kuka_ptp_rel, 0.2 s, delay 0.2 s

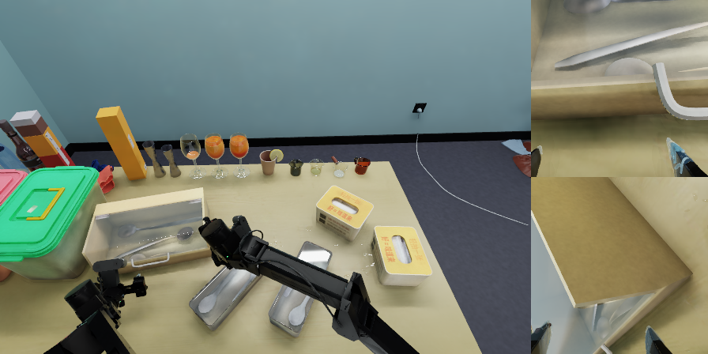R joints 59 147 141 -31 17 103, 402 245 136, 64 50 -59, -49 -32 -81, 57. L joints 46 91 36 14 27 26, 329 517 44, 79 15 -59, 13 -99 -7, 82. Camera -65 76 859, 71 -1 -71, -4 -100 -2

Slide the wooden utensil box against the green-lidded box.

R: PTP_REL {A1 0.89, A2 -0.67, A3 -1.08, A4 -0.75, A5 1.42, A6 0.48}
R: GRIP(52.2)
L: PTP_REL {A1 -1.66, A2 -1.25, A3 -0.87, A4 0.11, A5 -1.06, A6 -1.24}
L: GRIP(82.9)
